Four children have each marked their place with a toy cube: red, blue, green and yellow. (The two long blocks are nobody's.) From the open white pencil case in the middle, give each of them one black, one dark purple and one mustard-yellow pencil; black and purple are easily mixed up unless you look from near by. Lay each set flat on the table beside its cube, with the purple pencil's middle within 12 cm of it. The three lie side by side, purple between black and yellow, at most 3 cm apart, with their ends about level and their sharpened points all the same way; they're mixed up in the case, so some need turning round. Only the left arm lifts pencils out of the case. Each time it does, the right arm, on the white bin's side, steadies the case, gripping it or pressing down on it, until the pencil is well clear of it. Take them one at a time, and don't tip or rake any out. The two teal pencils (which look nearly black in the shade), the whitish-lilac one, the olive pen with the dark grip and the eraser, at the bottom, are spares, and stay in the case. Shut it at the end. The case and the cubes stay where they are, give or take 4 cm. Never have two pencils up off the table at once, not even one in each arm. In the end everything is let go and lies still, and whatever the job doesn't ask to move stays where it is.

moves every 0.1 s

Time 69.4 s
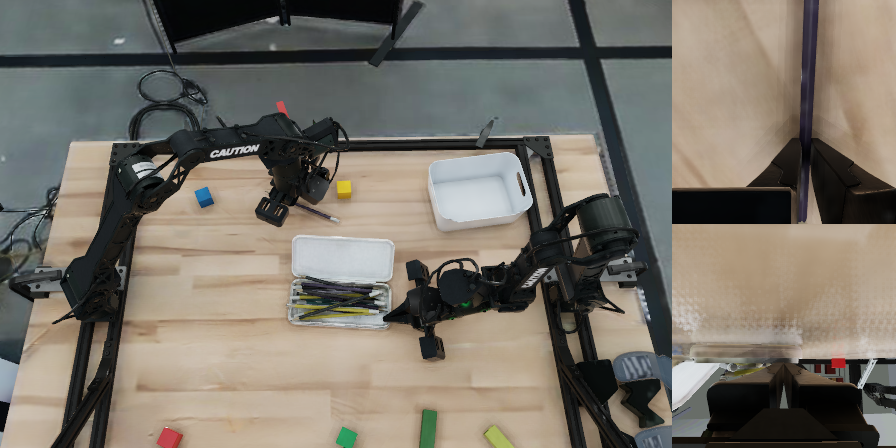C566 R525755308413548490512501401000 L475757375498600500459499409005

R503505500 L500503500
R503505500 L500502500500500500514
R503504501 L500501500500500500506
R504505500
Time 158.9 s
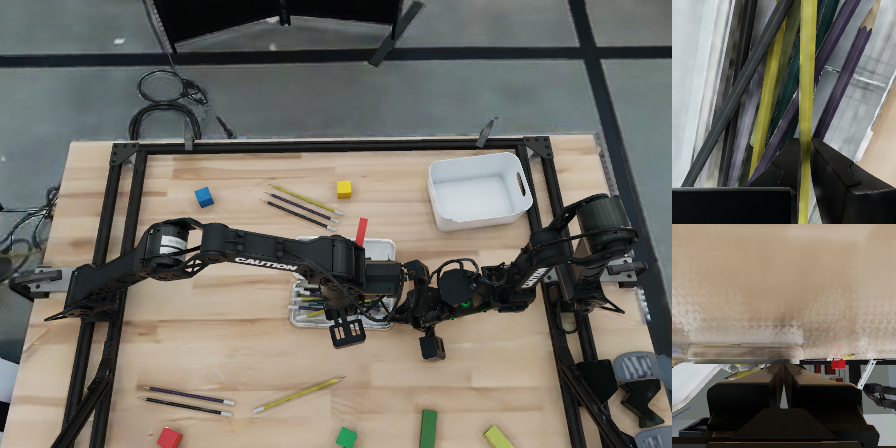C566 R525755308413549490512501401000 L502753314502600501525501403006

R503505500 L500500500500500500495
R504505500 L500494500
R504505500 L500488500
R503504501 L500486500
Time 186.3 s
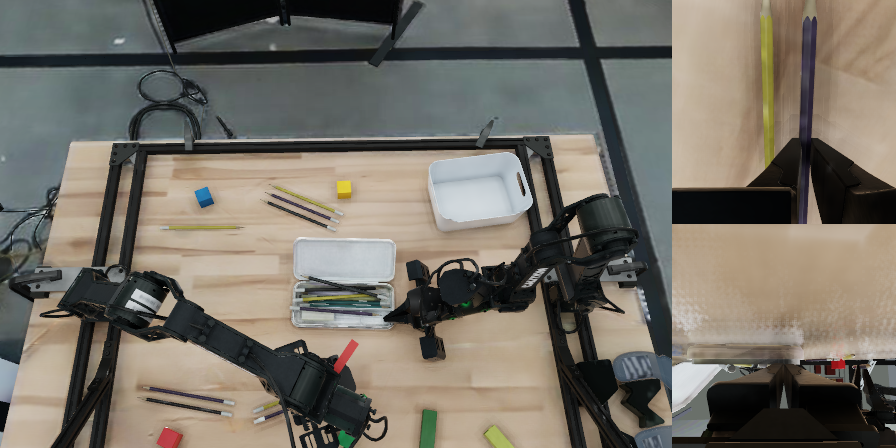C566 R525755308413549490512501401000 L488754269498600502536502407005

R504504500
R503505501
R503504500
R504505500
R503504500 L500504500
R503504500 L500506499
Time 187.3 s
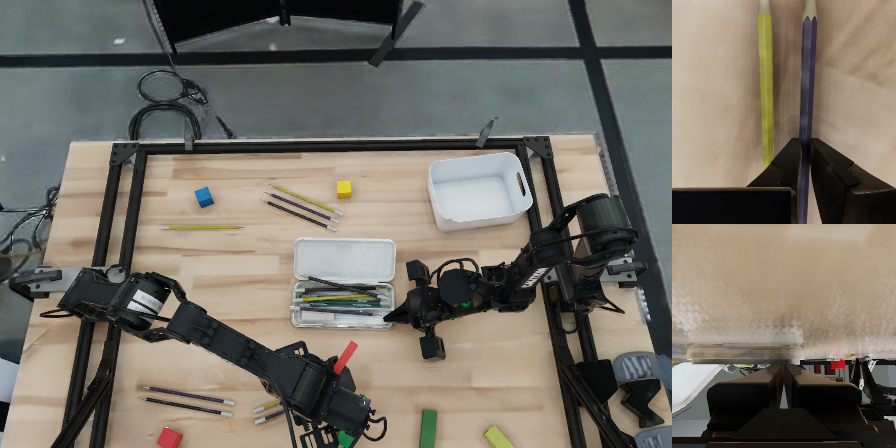C566 R525755308413549490512501401000 L488757270498600502536502407005

R503504500 L500503500
R503504500 L500502499
R503504501 L500502500
R503504500 L500502500500500500514
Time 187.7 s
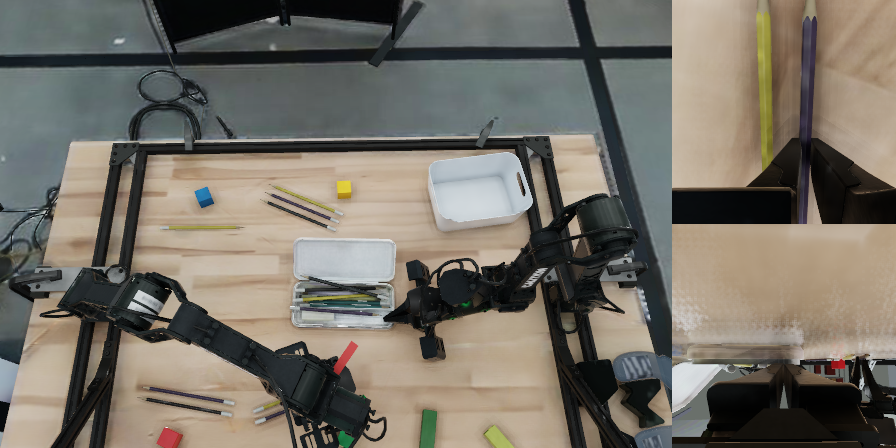C566 R525755308413549490512501401000 L488758270499600502536502407006

R503504500 L500501500500500500506
R503505500
R503504500
R504505500
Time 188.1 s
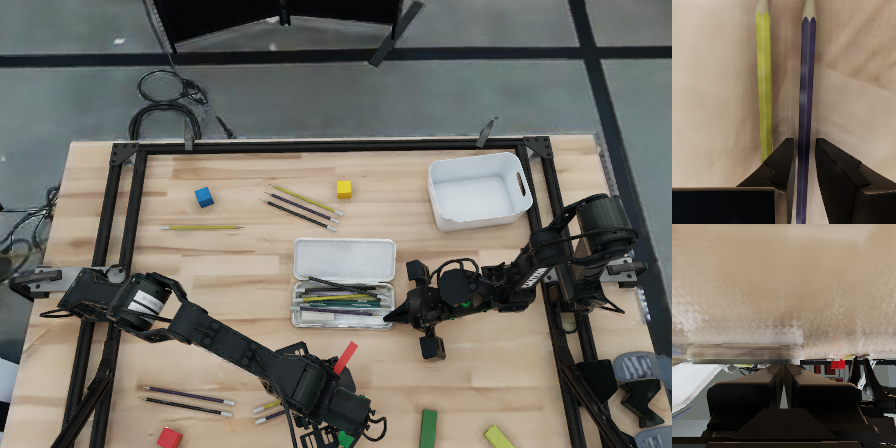C566 R525755308413549490512501401000 L488758270499600502536502407011

R504505501
R504505501
R503504501 L501493500
R503504500 L500488500
R503505500 L501485500
R503505500 L501490500
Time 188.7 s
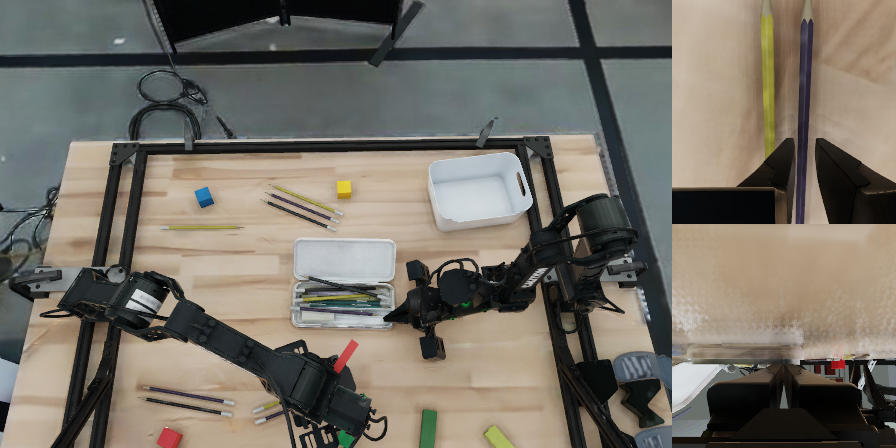C566 R525755308413549490512501401000 L488754270498600502535502406011

R503504500 L500496500
R504505500
R504505500
R503504501
R503505500
R503504500
R504504500
R504505501
R503505500
R503504500
R503504500
R503505500
R503504500
R504505500
R504505500 L502499501
R503504501 L505500506499502500500
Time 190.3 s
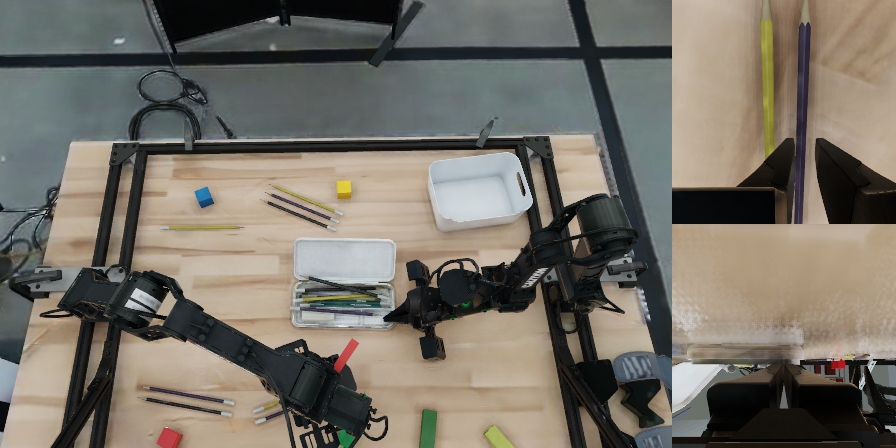C566 R525755308413549490512501401000 L488753270499600502535502406011

R503504501 L510499513499505500500
R503505500 L513499520499508500500
R504506500 L517497525500510499500
R503504500 L519498531500512499500
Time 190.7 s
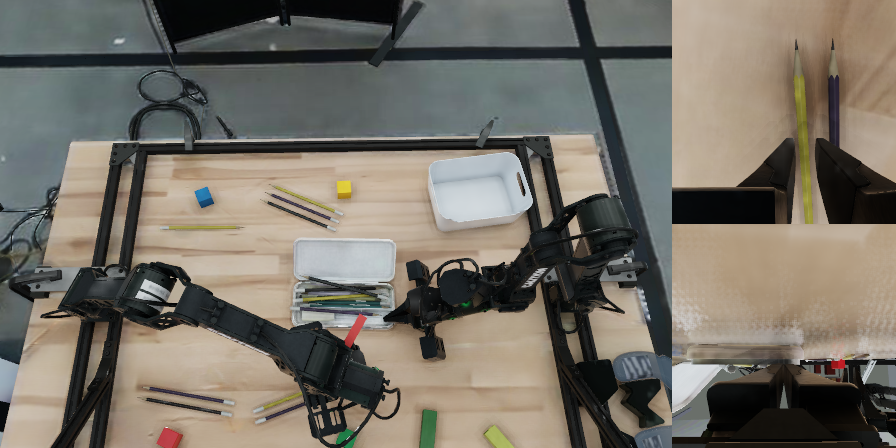C566 R525755308413549490512501401000 L494753279500600501524501403011

R503504500 L520498536500513499500
R504505500 L520498540499514499500
R504504500 L520497543500515499500
R503504500 L518496544500516498500
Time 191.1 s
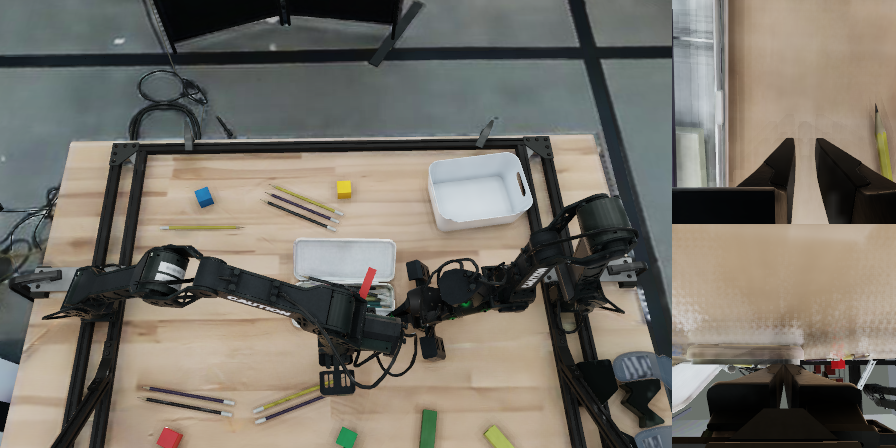C566 R525755308413549490512501401000 L501752295501600500504500400011

R503504500 L517496546500515498500
R503504500 L514497545500515498500
R503504500 L512497544500514499500
R503504500 L508498539500513499500
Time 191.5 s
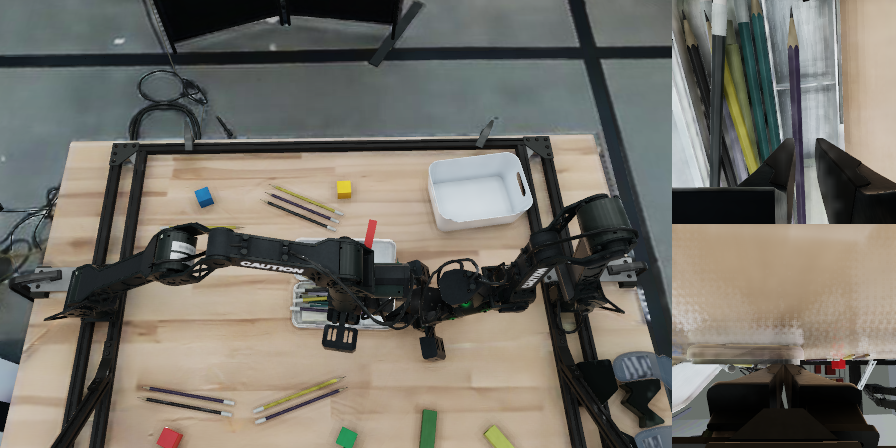C566 R525755308413549490512501401000 L506750313503600499484500401011

R503504500 L507498535501511499500
R503504501 L504499529501509499500
R503505501 L503499521500507499500
R503504500 L501500512500504500500
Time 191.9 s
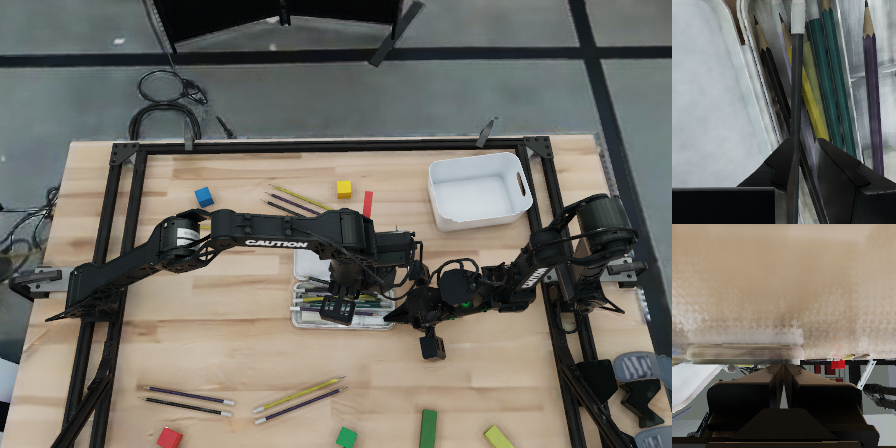C566 R525755308413549490512501401000 L507750324504600499473500404011

R503504500 L501500505
R504505500
R503504500
R503505501
R503505501
R504504500
R503504499
R503505500
R503505500
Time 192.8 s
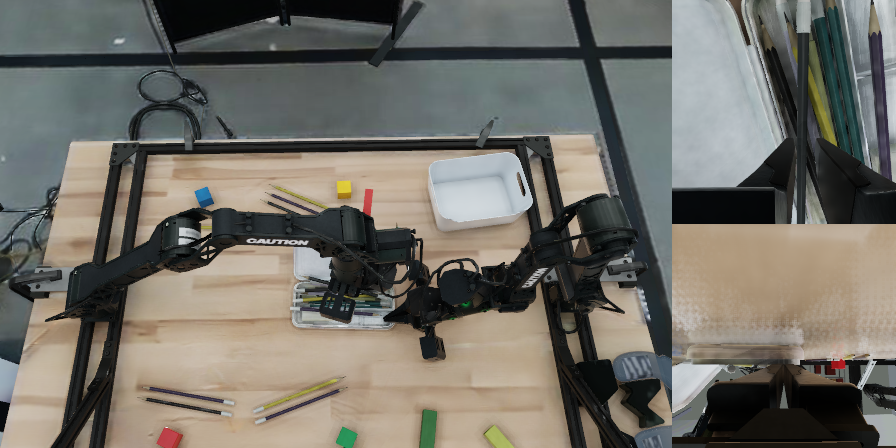C566 R525755308413549490512501401000 L507750324504600499472500404011

R504505500
R504505500
R503504500
R503504501
R504505500
R504504500 L500501500501499502500
R503504500 L499502500502499505500
R503505501 L500507500501499504500
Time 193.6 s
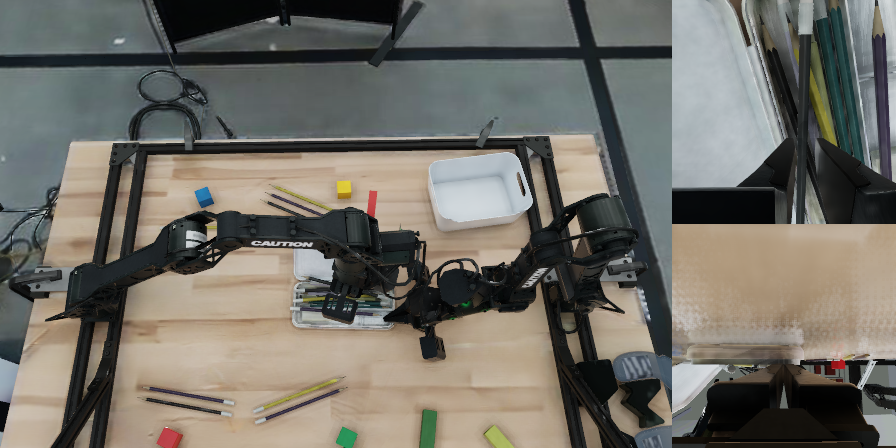C566 R525755308413549490512501401000 L507750324500600500473500404011

R503504501 L500512500
R504505500 L501510500
R503505500 L500504500
R503504500 L500502500
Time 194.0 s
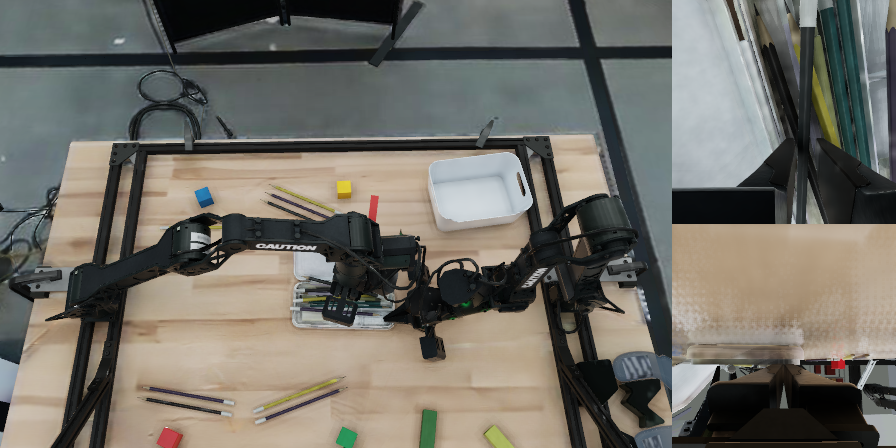C566 R525755308413549490512501401000 L507754324499600500473500404011

R503505500 L500502500
R503504500 L500501500500501500489
R503504500 L500500500500500500489
R503504500 L501500500500500499495
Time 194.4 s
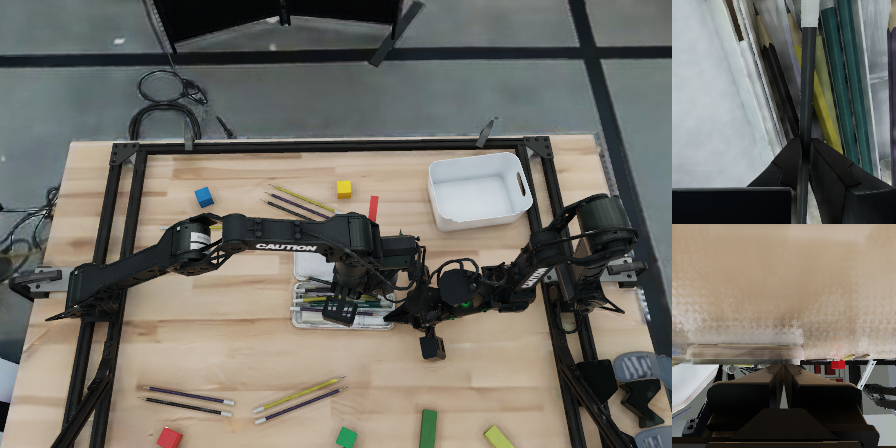C566 R525755308413549490512501401000 L507754324499600500473500404005

R504505500 L501500500500500499495
R504505501 L500500500500500500495
R503504500 L499494500
R503504500 L500487500500500499495
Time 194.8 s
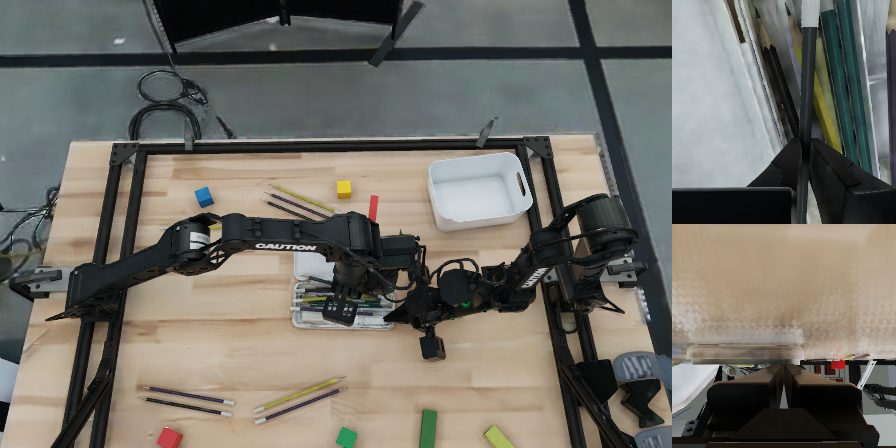C566 R525755308413549490512501401000 L507753324499600500473500404005

R503504500 L501485500
R503504501 L499486502500500498495
R503504500 L497486504
R503504500 L496486505499500498495
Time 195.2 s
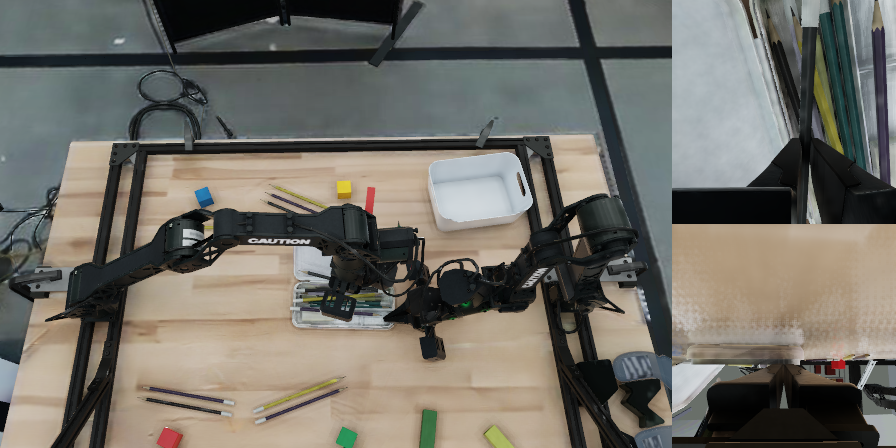C566 R525755308413549490512501401000 L506747325502600500474501404005

R504505500 L497486505
R504505500 L497486505499500498495
R503504501 L498490503
R503504500 L498490503
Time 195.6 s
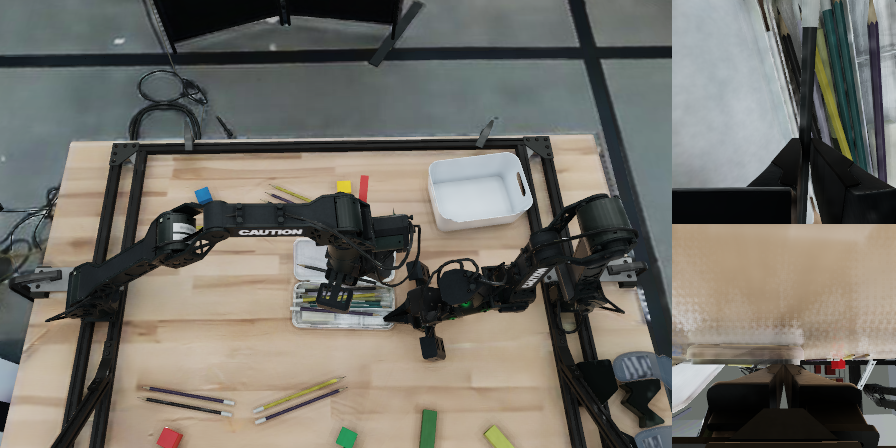C566 R525755308413549490512501401000 L506743327504600499474500403005

R503504500 L497488504500501498495
R503505501 L496485505
R503504501 L497485505499500498495
R504505500 L497486505
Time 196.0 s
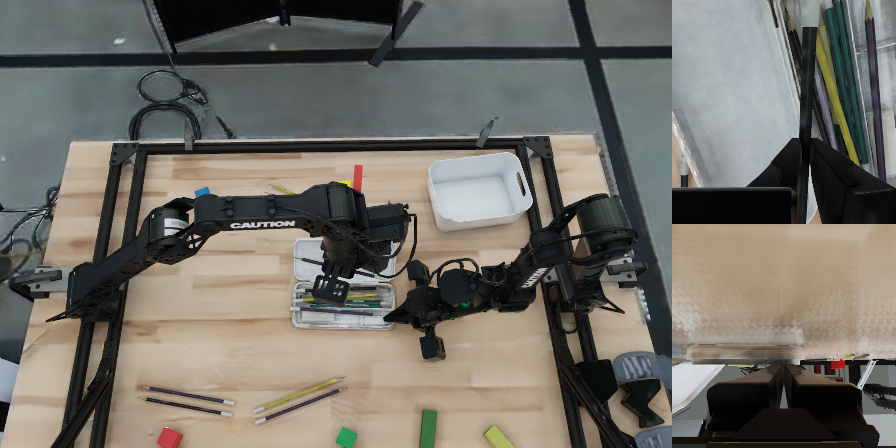C566 R525755308413549490512501401000 L504737329506600499474500404005

R503504499 L498490503499500498495
R503504500 L498490503
R503505500 L497489503500500498495
R504505501 L497485504
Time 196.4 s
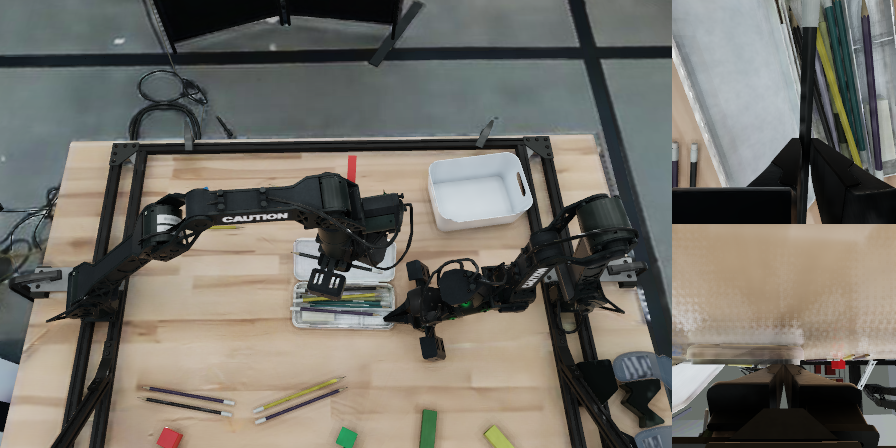C566 R525755308413549490512501401000 L503733330508600498474500404005

R503504500 L496485505499500498495
R503504500 L497485505
R503505500 L497491504
R504505500 L499495501
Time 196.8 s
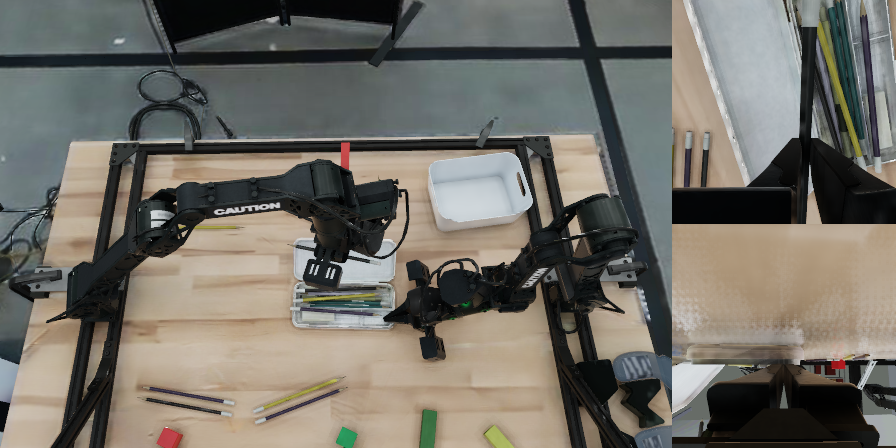C566 R525755308413549490512501401000 L502728332510599497474500403005

R503504501
R503504500
R503504500
R504505500
R503504500
R503504501
R503505500
R504505501
R504505500
R503505501
R503504500
R504504501
R503504500
R503504500
R503504500 L499501501
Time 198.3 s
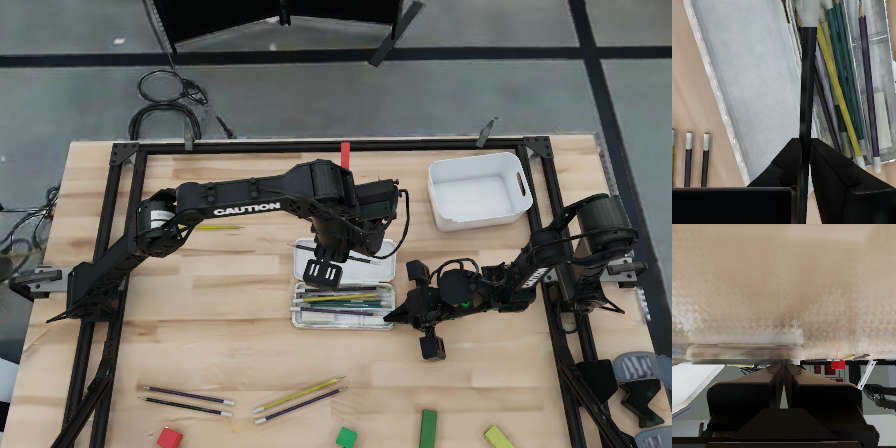C566 R525755308413549490512501401000 L502728332510599497474500403005

R503504500 L495501506500497500495
R504505500 L490499511500493500495
R503505500 L484499517499488501495
R503504500 L478500521499484501495
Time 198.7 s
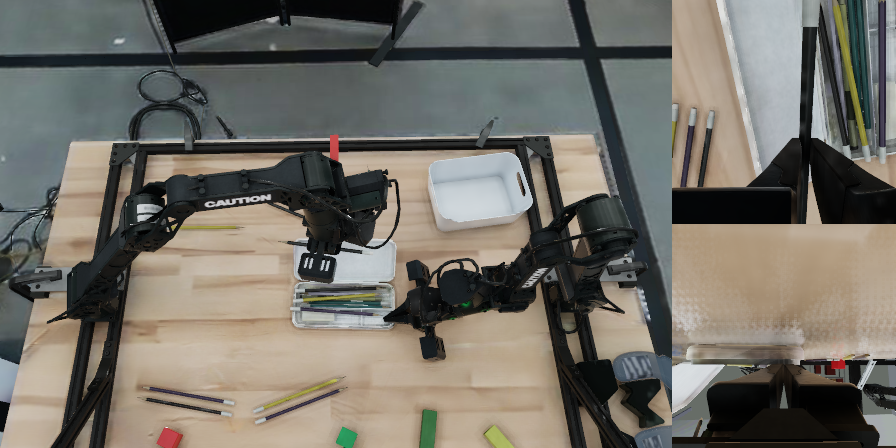C566 R525755308413549490512501401000 L498728335510600498482500402005

R503505501 L473501524499482502495
R503504501 L467502525499480502495
R503504501 L462504525499478502495
R503505499 L457506524499476503495
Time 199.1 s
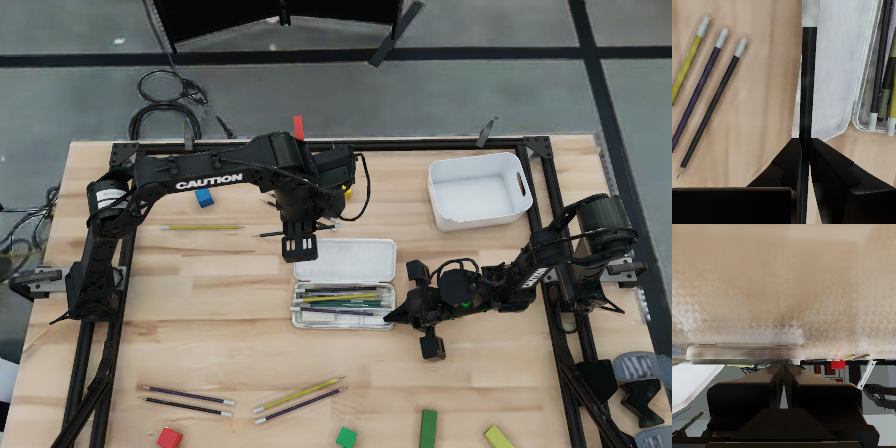C566 R525755308413549490512501401000 L483729346507600499514498401005

R504505500 L453508522499475503495
R504505501 L448510519499474503495
R503505500 L446512515500473502495
R503504500 L446513511500473502495
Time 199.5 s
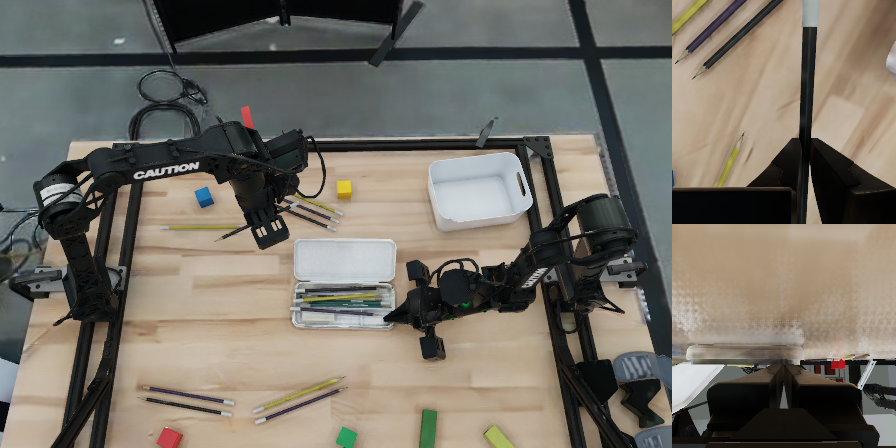C566 R525755308413549490512501401000 L462733352504600500549498413005

R503504501 L446516508500474502495
R503504500 L447517503499475502495
R503504500 L450518500499476503495
R503504500 L454518497499478502495
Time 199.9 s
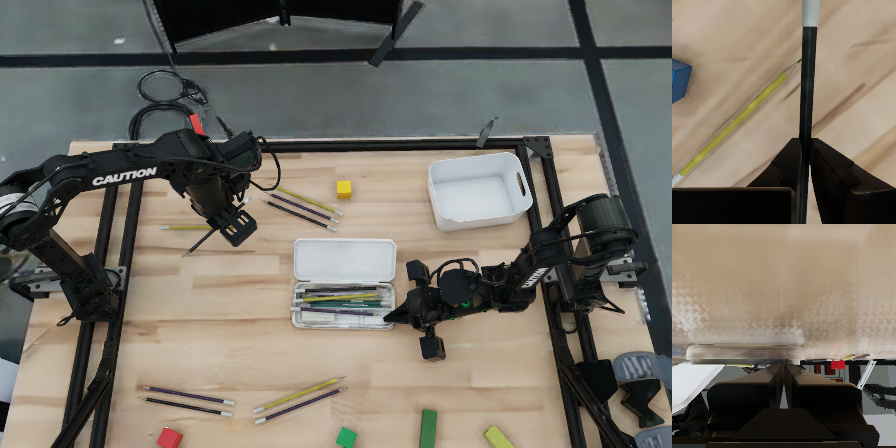C566 R525755308413549490512501401000 L441739352501600500576499434005

R504504500 L459517495500481502495
R503504501 L465516494500484502495
R503505500 L472513494500487501495
R503504500 L480509495500490500495
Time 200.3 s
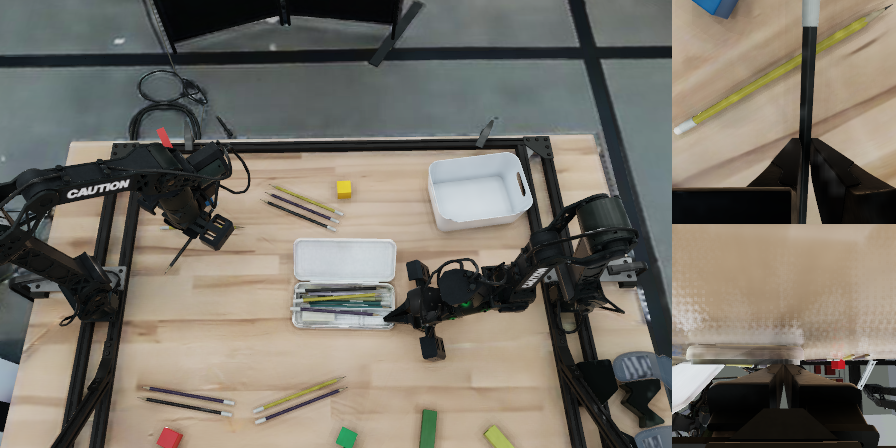C566 R525755308413549490512501401000 L428745350499600500588501452005

R504504500 L488506497500494501495
R504505500 L496502499
R503505500 L499500500
R503504500
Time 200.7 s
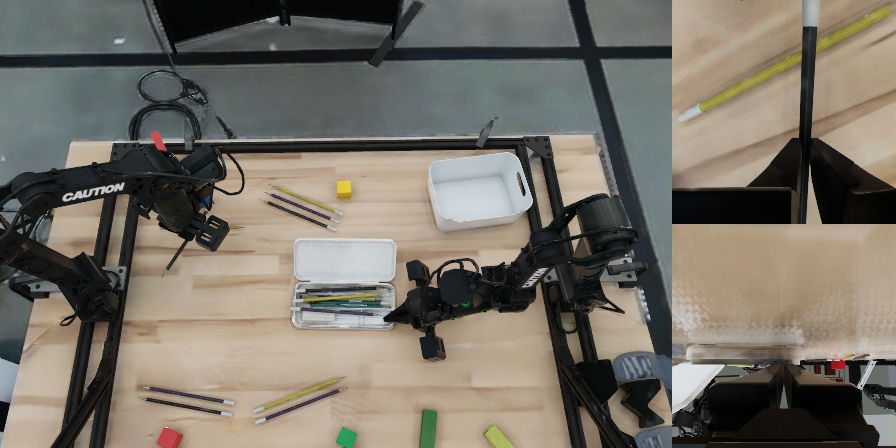C566 R525755308413549490512501401000 L427746349498600500589501455005

R503504500
R503505500
R503504501
R503504500
R503504501
R503504500
R503505500
R503505500
R504504500
R504505501
R503504500
R503503499
R503503500
R503504500
R503504501 L501500500500477499495
R503505500 L501500500500453499495
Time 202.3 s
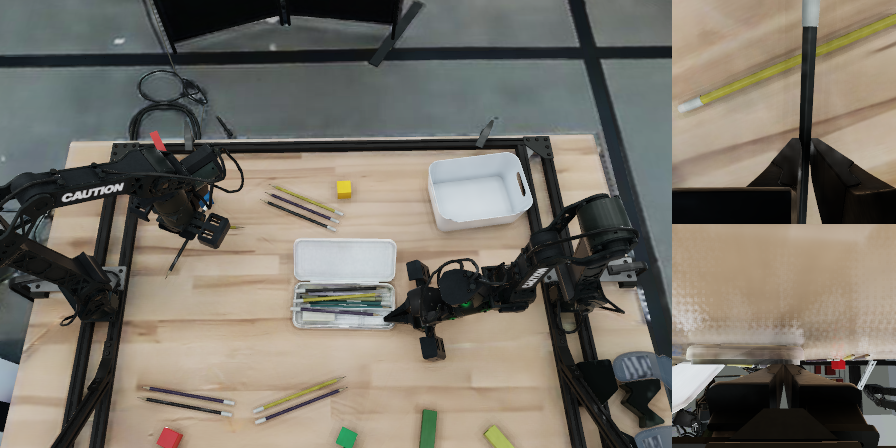C566 R525755308413549490512501401000 L427746349499600500596501473005

R503504500 L500501500500441500495
R503504500 L499501499500441501495
R503504501 L499500499500442500495
R503504500 L499501499500441500495
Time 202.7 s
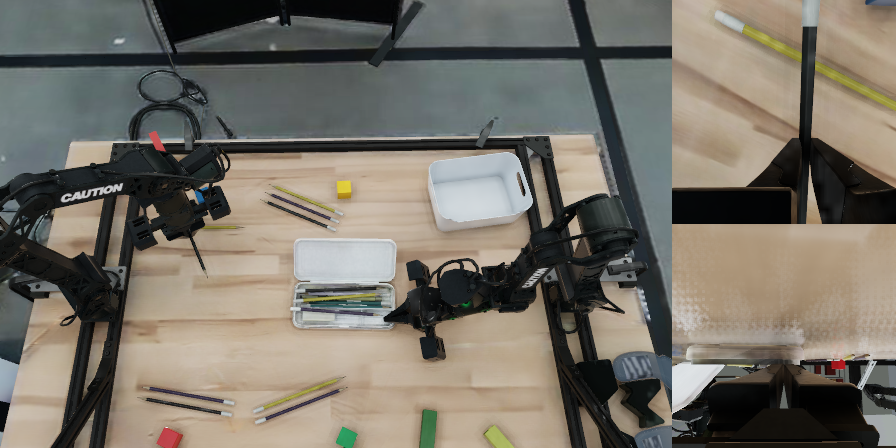C566 R525755308413549490512501401000 L427746349498600500584501554005

R503504500 L500500499500442500495
R503504500 L500500500500442500495
R503504501 L499500500500442500495
R503505500 L500500500500442500495
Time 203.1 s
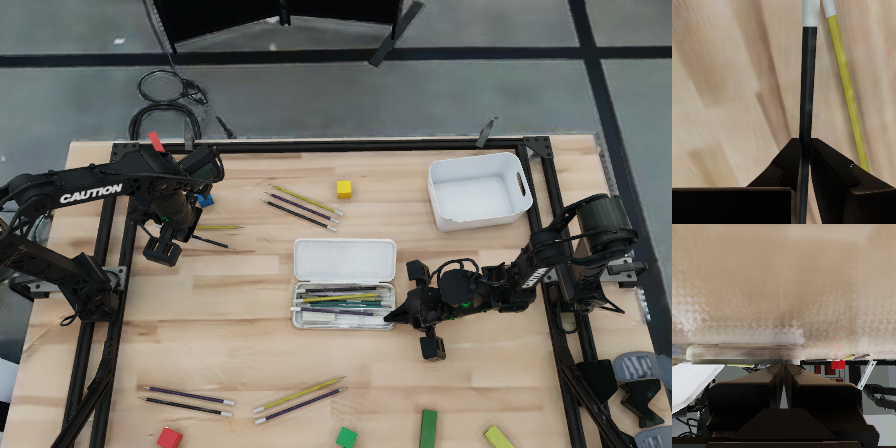C566 R525755308413549490512501401000 L427746349498600500519500598005

R503504501 L500506500500464500495
R503504500 L499512500500488500495
R503505500 L499514500
R503504500 L500513499
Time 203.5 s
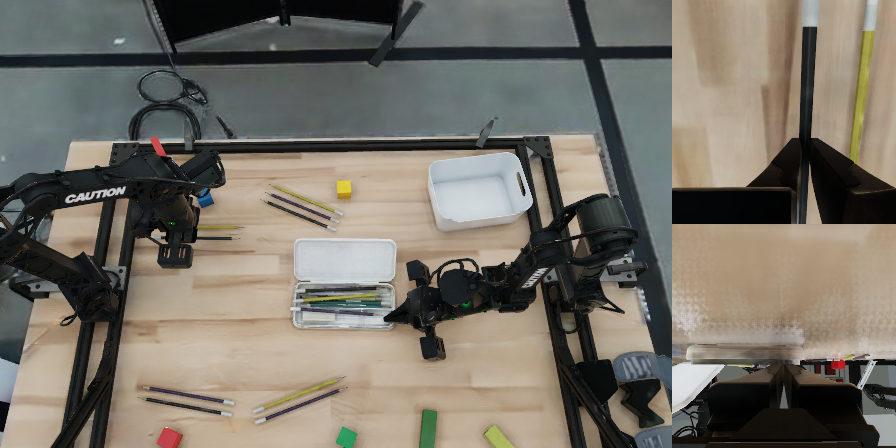C566 R525755308413549490512501401000 L426750349498600500499500600005

R503504500 L500512499
R503504500 L500511499
R503504500 L500510500
R503504500 L500509499
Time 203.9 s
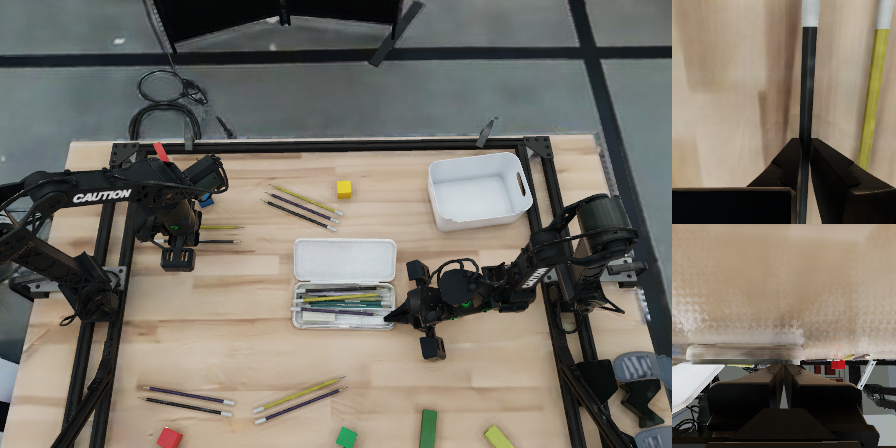C566 R525755308413549490512501401000 L426754349498600500499500600005

R503504500 L500508500
R503505501 L499507500
R503505501 L500506500
R503504500 L500504499
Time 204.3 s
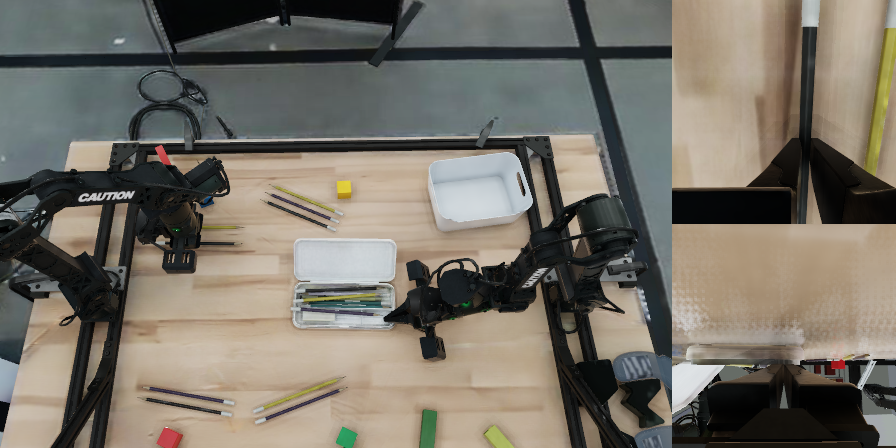C566 R525755308413549490512501401000 L426756349498600500498500600005

R503504500 L499503499
R503505500 L499502500
R504505501 L500503500
R503504501 L499503499
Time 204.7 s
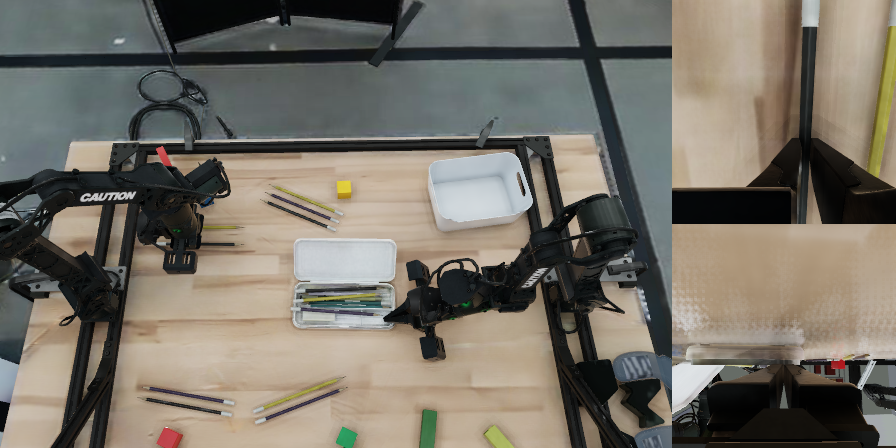C566 R525755308413549490512501401000 L427757349498600500499500600005

R503504500 L500501499500500500514
R503504500 L499501499499500500506
R504505500
R503505500
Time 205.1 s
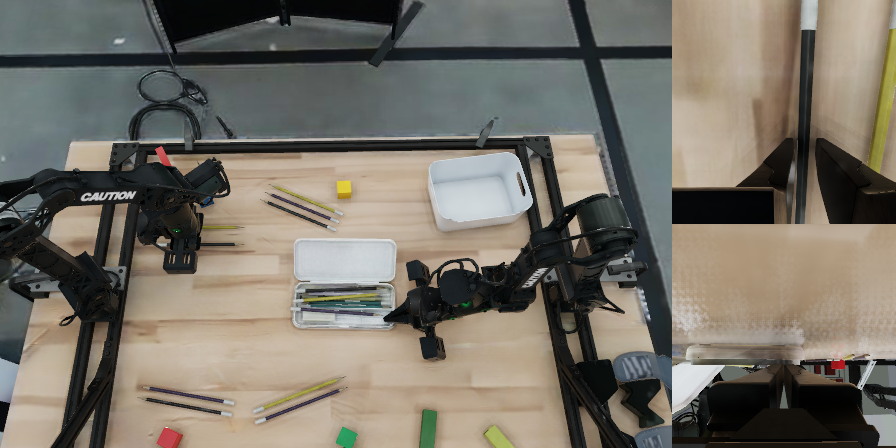C566 R525755308413549490512501401000 L426758350499600500498500600011

R504505500
R503504500
R503504500
R503504500 L501494500
R504505500 L500488499
R503505500 L500487500
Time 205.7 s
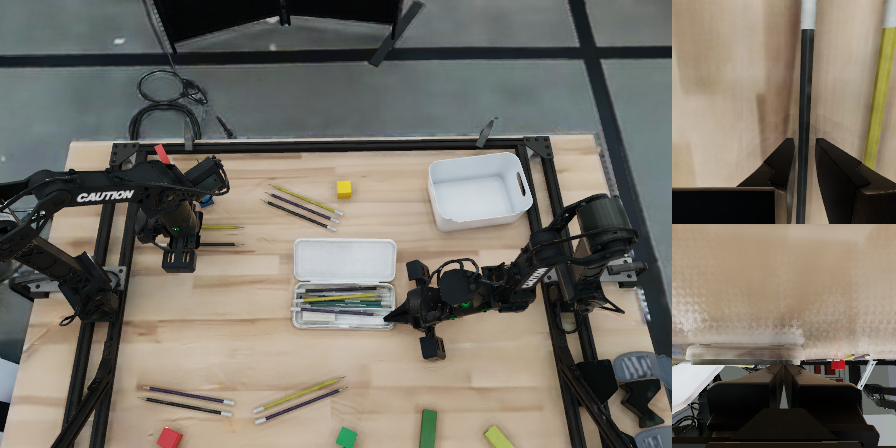C566 R525755308413549490512501401000 L426755349498600499498501600011

R503504500 L500493500500524500500
R504505500 L500498500500547500500
R503504500 L501499501501559500500
R503504500 L501500501501558500500
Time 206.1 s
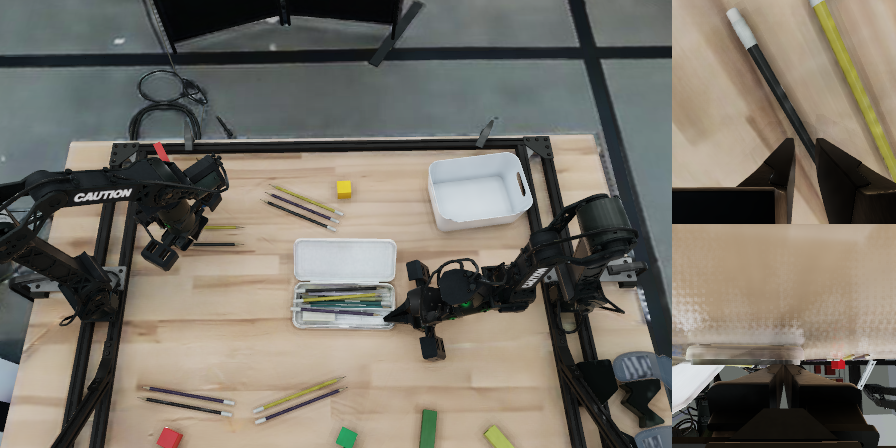C566 R525755308413549490512501401000 L426754349498600499556501583011

R503505500 L501500500500558500500
R503504500 L500500500500559500500
R503504501 L500500500500559500500
R504504500 L500499500500558500500
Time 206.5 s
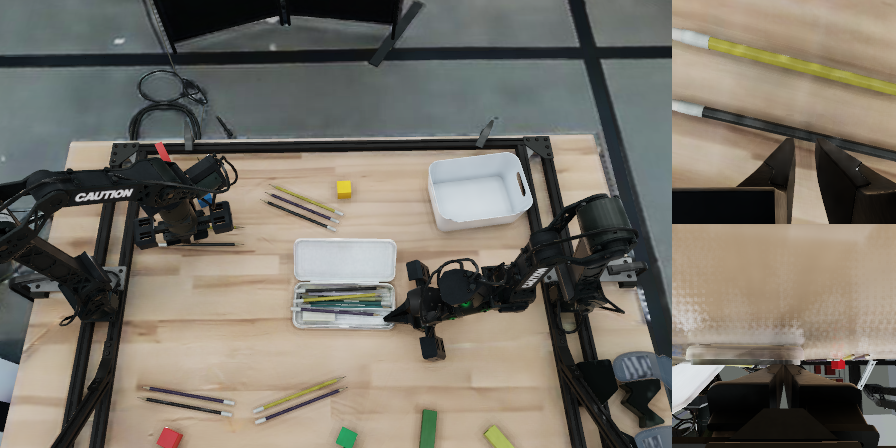C566 R525755308413549490512501401000 L427754349498600500599502515011

R504505501 L500499501500558500500
R503504501 L500500501500558500500
R503505500 L500500501500535500500
R503505500 L501500500500512500500
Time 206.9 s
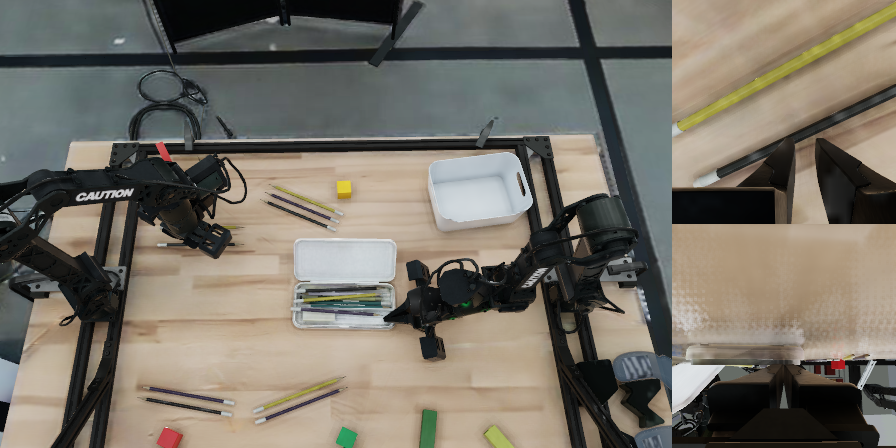C566 R525755308413549490512501401000 L426754349498600500589501454011

R503504500
R503505501
R504504500
R504505500
R503504501
R503504500
R504504500
R503504501
R503504500
